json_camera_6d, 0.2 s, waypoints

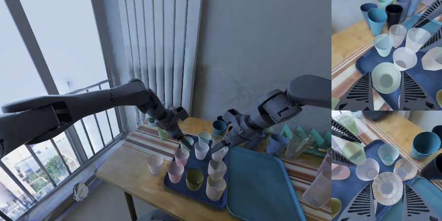R 264 183 651, -17 59 79, 91 -21 35, 82. L 112 166 712, 54 61 57, 34 47 -82, 80. Base. Camera 580, 0 -87 -50
{"right": {"position": [0.264, 0.183, 0.651], "rotation": [-0.375, -0.781, 0.500, 0.911, -0.211, 0.354], "gripper": 0.082}, "left": {"position": [0.112, 0.166, 0.712], "rotation": [0.768, -0.638, -0.044, 0.340, 0.465, -0.817], "gripper": 0.080}, "base": [0.000, 0.000, 0.000]}

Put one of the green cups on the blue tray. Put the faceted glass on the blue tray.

{"right": {"position": [0.263, 0.193, 0.655], "rotation": [-0.375, -0.779, 0.503, 0.911, -0.209, 0.355], "gripper": 0.078}, "left": {"position": [0.112, 0.170, 0.714], "rotation": [0.769, -0.638, -0.044, 0.339, 0.465, -0.818], "gripper": 0.076}, "base": [0.000, 0.000, 0.001]}
